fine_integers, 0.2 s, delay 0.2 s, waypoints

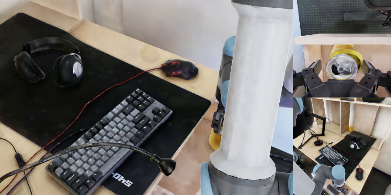R 271 -324 -51, 0 0 -100, 3 100 0, 80. Camera 88 448 852, 35 -60 -72, -86 -50 0
27146,-32396,-5140,-462,-31379,24,8002

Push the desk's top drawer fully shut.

27146,-32396,-2140,-421,-31380,-10,7954
